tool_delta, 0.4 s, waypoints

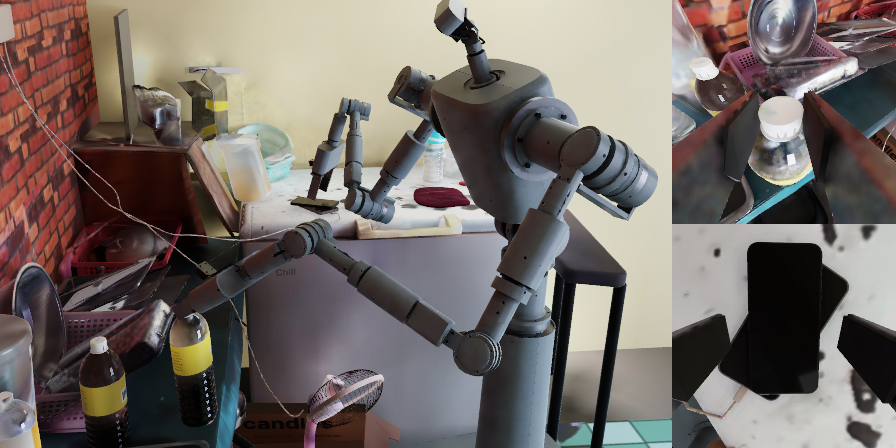R -60 723 2301, -28 95 12, 36 -1 93, 88. L -290 635 1271, -73 58 36, 45 1 89, 33. Base. Head -29 49. Camera 930, 0 34 94, 100 0 0

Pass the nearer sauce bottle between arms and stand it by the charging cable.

R500500500500500500499 L505512507498500503485 B500500501 E500501
